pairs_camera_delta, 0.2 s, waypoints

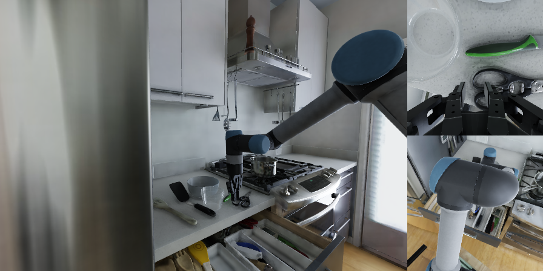R 146 279 754, 3 100 5, 57 -6 82, 30. Camera 379, 0 -100 -7

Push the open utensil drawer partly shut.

position x=-1 y=-21 z=-5 grip=-1
